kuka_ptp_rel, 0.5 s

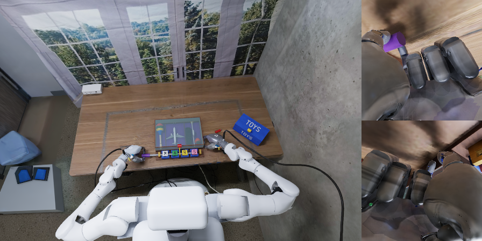R joints -50 -74 -42 -112 -10 -1 2, 471 -177 22, -3 37 -93, -100 -6 0, 11, tips -40 -157 238, -38 -173 237, -15 -141 140, 8 -146 132, 23 -149 128. L joints 92 57 -1 -122 27 6 -10, 386 236 30, 3 -25 -97, 99 10 0, 19, tips -59 147 229, -60 174 230, -27 144 136, -6 144 133, 13 147 129. Camera -112 -8 1353, 51 0 -86, 0 -100 0

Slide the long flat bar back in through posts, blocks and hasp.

R: GRIP(10.4)
L: PTP_REL {A1 -1.55, A2 -0.78, A3 2.43, A4 -1.30, A5 1.37, A6 2.11, A7 -0.52}
L: GRIP(15.3)
